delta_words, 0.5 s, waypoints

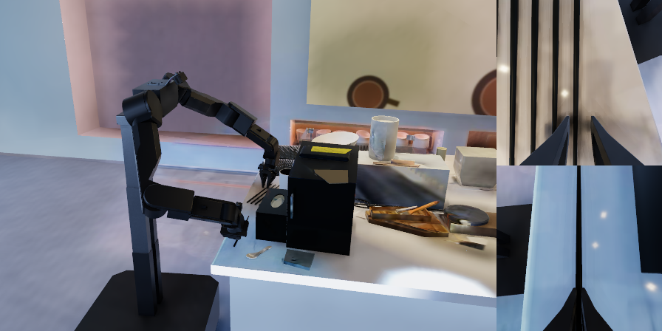R -42 871 1549, 13 82 56, 98 -1 -21, 4. L 89 874 2086, -20 90 -38, -88 0 47, 22. Camera 887, 0 34 94, 100 0 0

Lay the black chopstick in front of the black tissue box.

R tipaway 0 open 14 L right 1 up 1 tipaway 0 close 6
